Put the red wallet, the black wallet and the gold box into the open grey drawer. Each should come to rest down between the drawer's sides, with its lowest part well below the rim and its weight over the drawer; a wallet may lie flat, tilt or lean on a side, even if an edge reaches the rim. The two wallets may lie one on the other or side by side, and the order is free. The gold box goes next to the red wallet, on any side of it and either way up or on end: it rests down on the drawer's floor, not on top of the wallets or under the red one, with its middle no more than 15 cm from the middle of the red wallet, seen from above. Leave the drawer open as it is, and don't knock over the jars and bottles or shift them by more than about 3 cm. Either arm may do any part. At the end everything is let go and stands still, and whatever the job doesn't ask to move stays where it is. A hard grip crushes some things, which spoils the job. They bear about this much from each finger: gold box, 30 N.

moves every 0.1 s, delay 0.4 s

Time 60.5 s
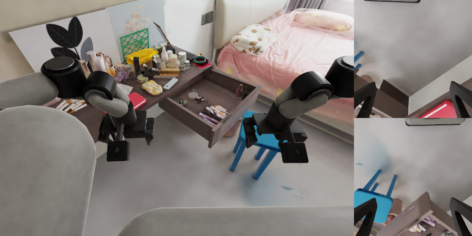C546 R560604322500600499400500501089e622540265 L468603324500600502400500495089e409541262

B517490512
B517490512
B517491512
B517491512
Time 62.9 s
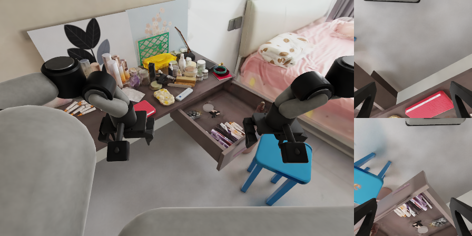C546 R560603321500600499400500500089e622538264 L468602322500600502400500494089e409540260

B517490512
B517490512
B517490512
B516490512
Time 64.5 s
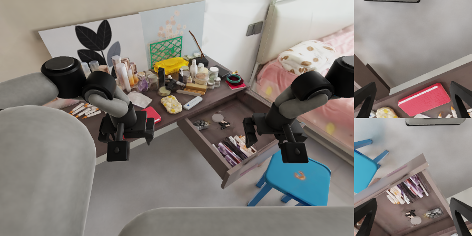C546 R567603326500600499400500500089e628539269 L474603327500600502400500494089e415540265

B517490512
B517490512
B516490512
B516490512
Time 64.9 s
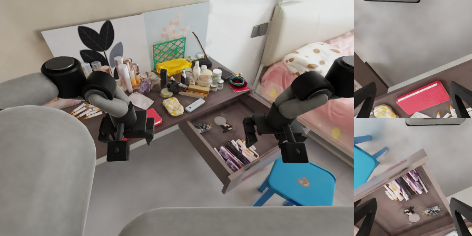C546 R562603323500600499400500501089e623538266 L469602325500600502400500495089e410540263

B516490512
B517490512
B517490512
B517489511
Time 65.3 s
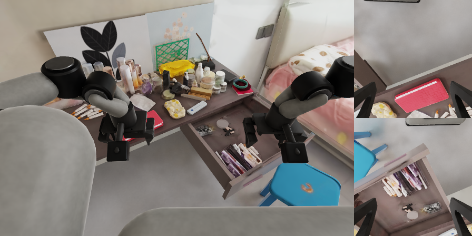C546 R561602324500600499400500500089e622538267 L468602325500600502400500494089e410539263

B517489511
B517489512
B517490512
B517490512
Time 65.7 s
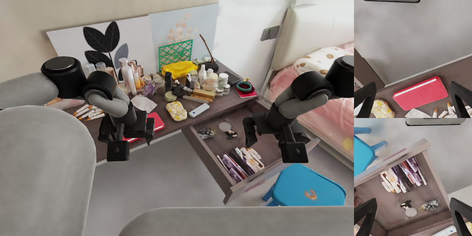C546 R565604320500600499400500501089e626540262 L472604322500600502400500495089e413541260

B516490512
B516490512
B516490512
B516490512
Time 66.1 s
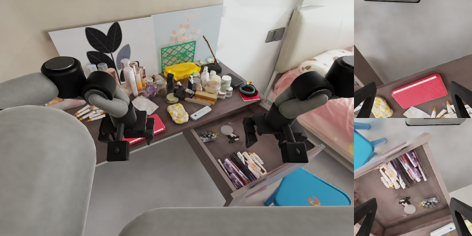C546 R560602324500600499400500501089e622538266 L468601325500600502400500495089e409539264

B517490512
B517490512
B517490512
B517490512
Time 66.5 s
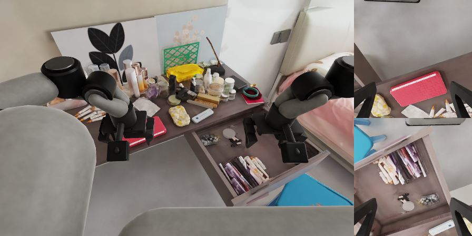C546 R560606323500600499400500500089e622542266 L468606324500600502400500494089e409543262

B516490512
B516490512
B516490512
B517490512
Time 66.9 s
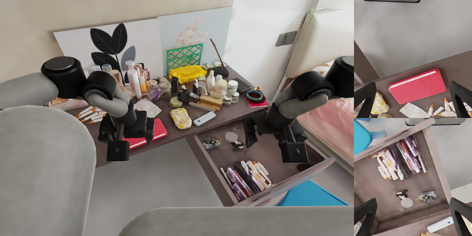C546 R561605322500600499400500501089e622541265 L468605324500600502400500495089e409542263

B517489512
B517489512
B517489512
B517490512
